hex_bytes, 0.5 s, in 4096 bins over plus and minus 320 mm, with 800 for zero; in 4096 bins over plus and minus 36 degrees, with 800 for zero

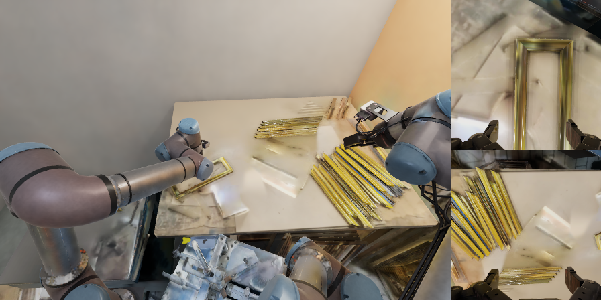R 421 508 457, -2 87 49, -100 0 -3, 88. L -149 844 596, 1 100 0, -51 0 86, 87. Camera 940, -1 75 66, 100 2 0

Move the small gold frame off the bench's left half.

80080080080080080000080B8087FE7FB80280C006
